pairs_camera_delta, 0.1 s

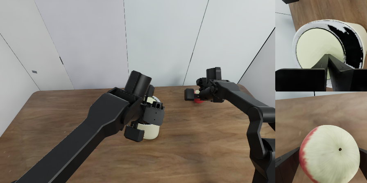R 335 33 744, 4 17 99, 100 4 -5, 76. L 28 77 511, 33 16 93, -23 97 -8, 0. Camera 574, -1 -72 -69

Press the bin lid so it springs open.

R: position x=+0 y=+0 z=+0 rotation rx=+0.0 ry=+0.0 rz=+0.1 grip=-9 | L: position x=-14 y=-5 z=-30 rotation rx=-0.2 ry=-0.1 rz=+0.0
